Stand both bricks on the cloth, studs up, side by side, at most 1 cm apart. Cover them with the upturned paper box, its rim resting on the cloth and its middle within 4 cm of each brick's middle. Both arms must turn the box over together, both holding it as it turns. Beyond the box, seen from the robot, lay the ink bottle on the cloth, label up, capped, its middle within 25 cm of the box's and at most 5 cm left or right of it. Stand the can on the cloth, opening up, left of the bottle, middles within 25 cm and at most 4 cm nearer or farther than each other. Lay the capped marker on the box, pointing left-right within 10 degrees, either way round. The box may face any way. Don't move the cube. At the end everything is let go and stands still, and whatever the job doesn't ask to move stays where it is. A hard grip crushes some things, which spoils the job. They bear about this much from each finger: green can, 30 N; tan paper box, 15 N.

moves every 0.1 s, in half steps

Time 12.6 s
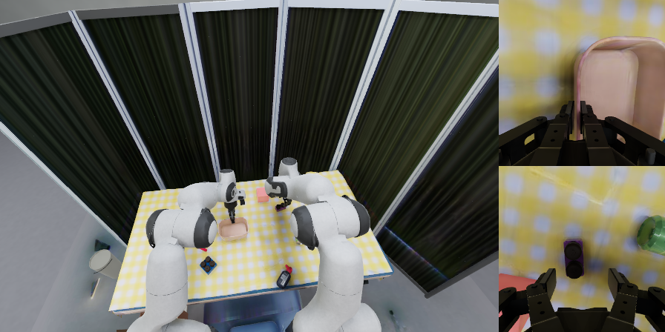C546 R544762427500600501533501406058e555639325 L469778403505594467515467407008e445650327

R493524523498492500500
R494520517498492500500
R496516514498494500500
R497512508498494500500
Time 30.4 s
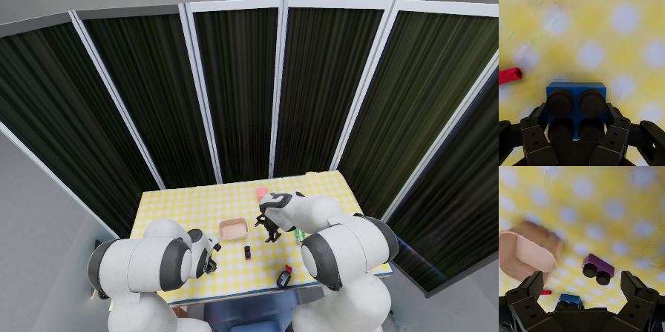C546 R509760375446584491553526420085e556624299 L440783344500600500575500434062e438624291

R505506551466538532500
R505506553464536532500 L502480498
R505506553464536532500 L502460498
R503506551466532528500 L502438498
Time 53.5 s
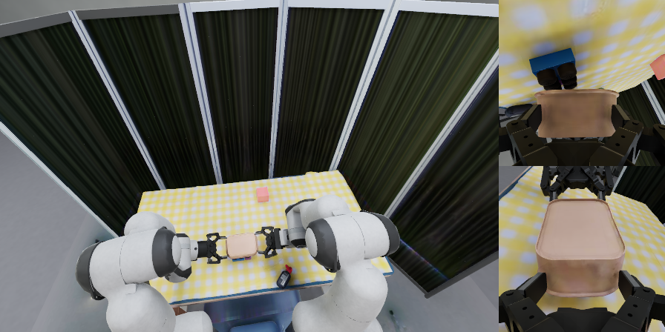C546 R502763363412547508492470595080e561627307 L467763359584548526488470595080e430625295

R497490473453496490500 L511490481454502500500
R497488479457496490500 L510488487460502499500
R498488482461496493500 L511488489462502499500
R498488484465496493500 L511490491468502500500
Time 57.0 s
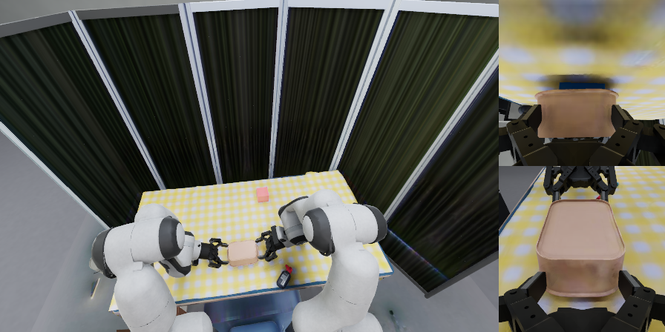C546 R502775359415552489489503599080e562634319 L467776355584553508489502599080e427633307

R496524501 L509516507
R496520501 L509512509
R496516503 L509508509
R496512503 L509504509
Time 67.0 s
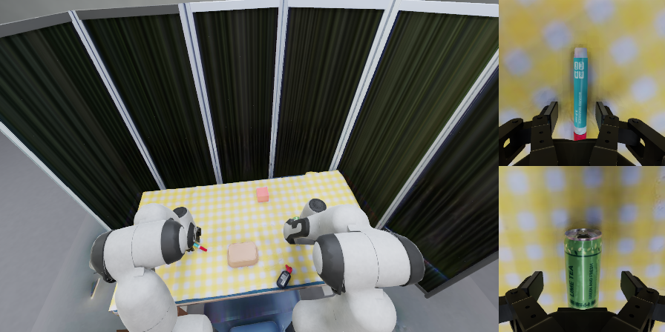C546 R565765379499599516400500496085e562621292 L419783370500600499544501590044e430630304

L505500507
L505500505
L505502505
L506502503
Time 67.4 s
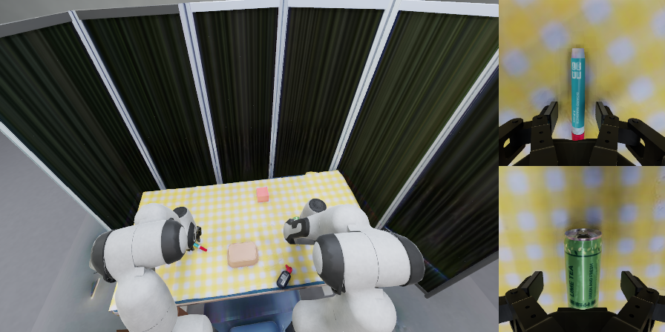C546 R565765379499599516400500496085e562621292 L419783371500600500545500589044e430630304

L504502501
hold
hold
hold
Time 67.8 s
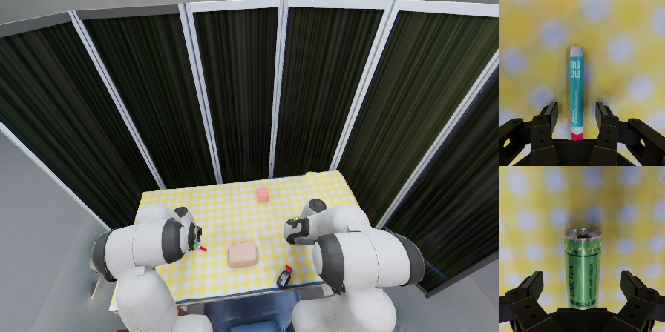C546 R565765379499599516400500496085e562621292 L420784371500600500545500589044e430630304

hold
L500498500500500500460
L500498500500500500460
L500498500500500500460
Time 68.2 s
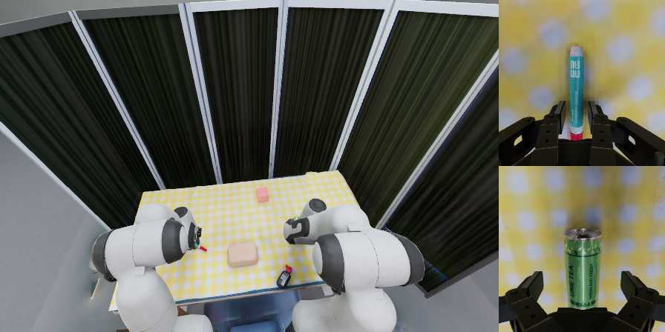C546 R565765379499599516400500496085e562621292 L420784371500600500544500590021e430630304

L500498500500500500475
L498498500500500500487
L498498500500500500487
L498498500500500500487
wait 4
L498478498
L498458498
L498424498
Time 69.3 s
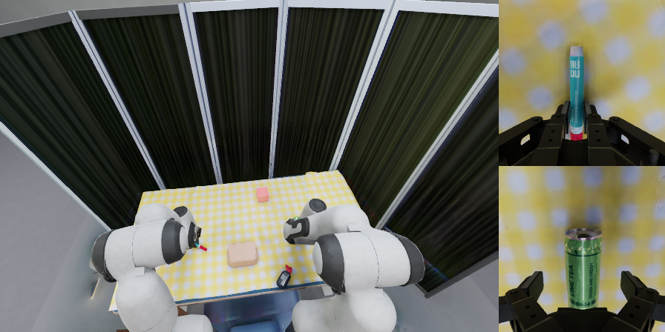C546 R565765380499599516400500496085e562621292 L420782372500600500544500590015e431629303

L499394496
L499388492
L499392490
L502426486
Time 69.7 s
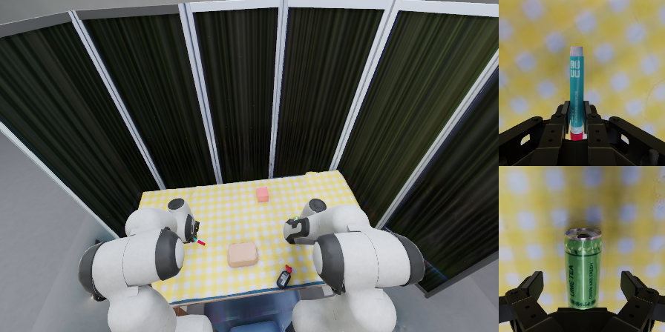C546 R565765380499599516400500496085e562621292 L419768373501600501544499590015e432624293

L502460482
L501486478
L501500476
L499502478
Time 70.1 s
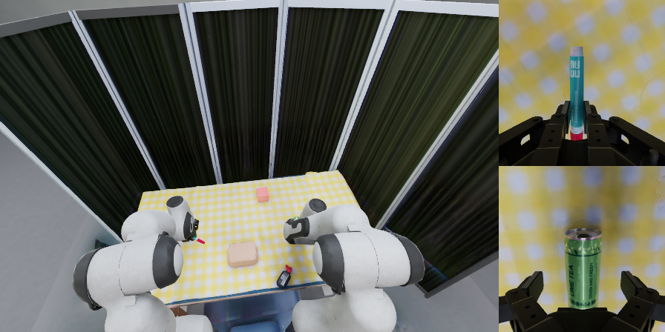C546 R565765380499599516400500496085e562621292 L420765373501600500544499590015e433623289

L498498482
L499494490
L499490496
L500490500
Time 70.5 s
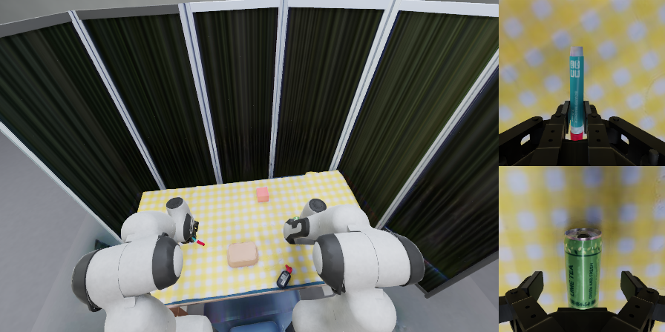C546 R565765380499599516400500496085e562621292 L420765371501600500544500590015e433623288

L498494500
hold
hold
hold
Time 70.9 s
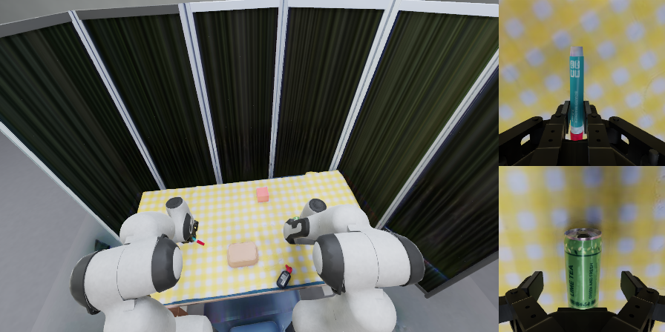C546 R565765380499599516400500496085e562621292 L420764371501600500544499590015e433622287

hold
hold
hold
hold
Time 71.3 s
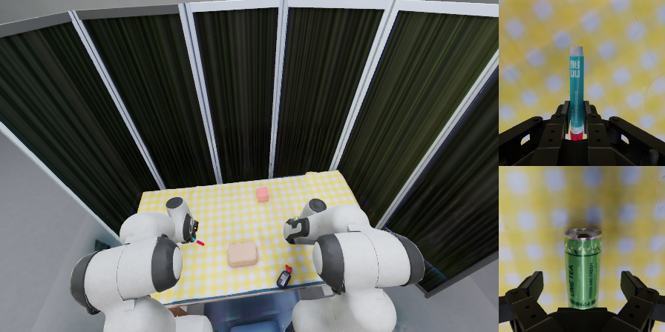C546 R565765380499599516400500496085e562621292 L420764371500600500545500590015e433622287

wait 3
L510502499500510500490
L518500498500520500490
L533498494500536500490
L543496492500546500490
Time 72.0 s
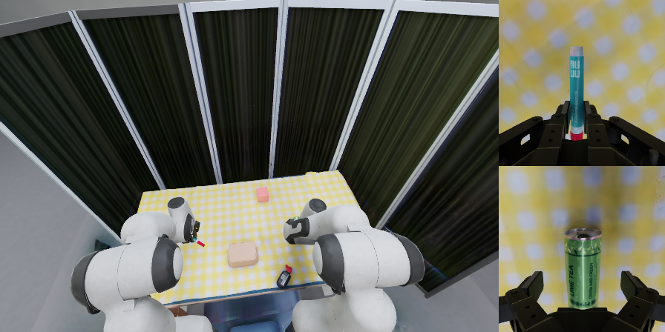C546 R565765380499599516400500496085e562621292 L421765370500600500553500585015e433622287

L552492489500552500490
L556490487502556498490
L556486487502556498490
L554484485502556498490
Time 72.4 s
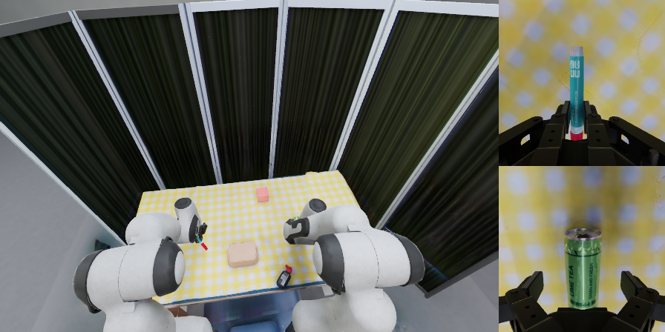C546 R565765379499599516400500496085e562621292 L429765369500600499574501568015e435622286

L552482485502556498490
L552482485502558498490
L553482483502558498490
L555484483502556498490
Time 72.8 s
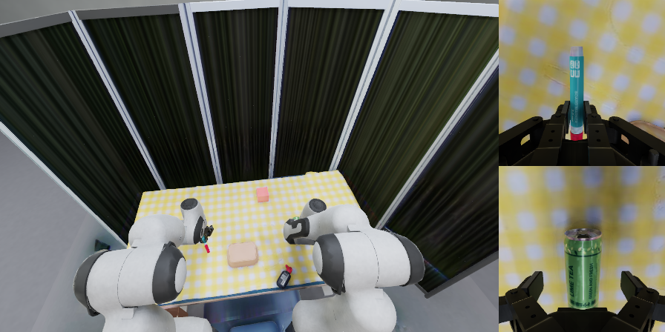C546 R565765379499599516400500496085e562621292 L436764368500600500590500544015e436621284

L555484483500556498490
L555484483500556498490
L555484483500556498490
L553484483500556498490
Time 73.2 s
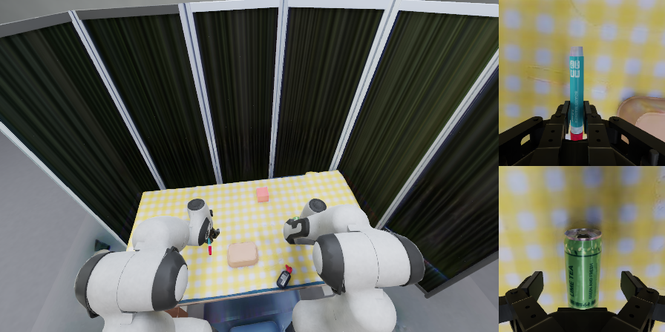C546 R565765379499599516400500496085e562621292 L443763366500600499598500518015e438621282

L553484483500556498490
L553484483500556498490
L555484483500556498490
L555484481500556498490
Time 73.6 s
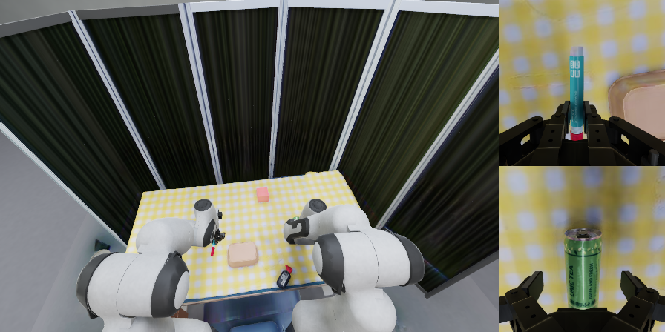C546 R565765379499599516400500496085e562621292 L450762365499600499599501490015e439621280

L555484481500556498490
L555484481500556498490
L553484483500556498490
L553484483501556496490
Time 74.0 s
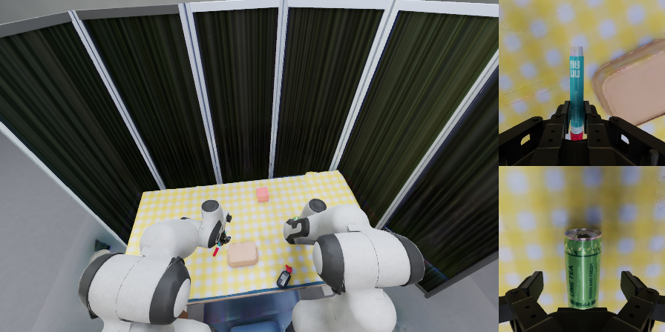C546 R565765379499599516400500496085e562621292 L457761363499600499593501462015e441620279

L553484483501556496490
L553484481501556496490
L555484481501556496490
L557484479501556496490
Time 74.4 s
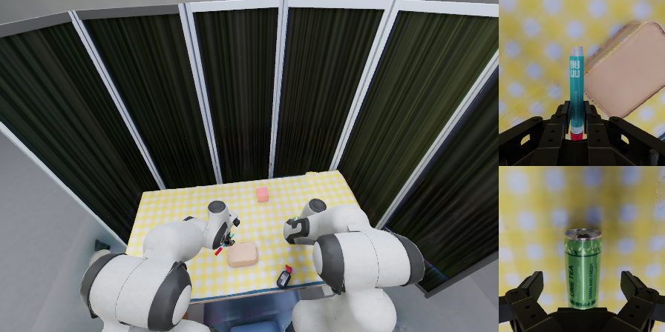C546 R565765379499599516400500496085e562621292 L464760362499600500578501438015e442620278

L557486479501556496490
L557486479499554496490
L557486481499554496490
L557484483499554496490
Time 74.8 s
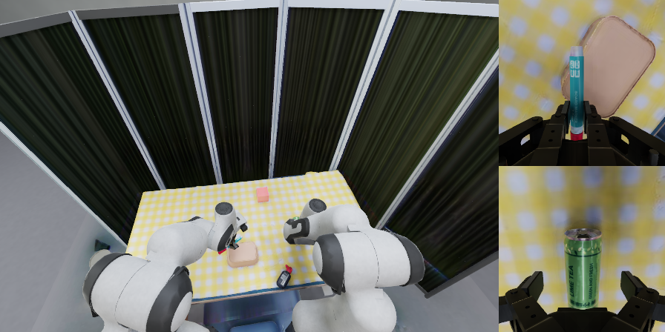C546 R565765379499599516400500496085e562621292 L470759360498600500560501420015e443620277

L556484485499556496490
L558484485499556496490
L560490488499554496490
L562494488499554496490
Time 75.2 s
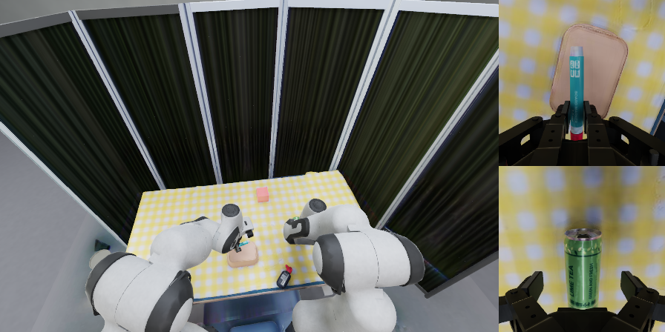C546 R565765379499599516400500496085e562621292 L478758357498600500533501405015e444620276

L551514493499542496490
L541530495499532496490
L530542500499522496490
L524548505499516496490
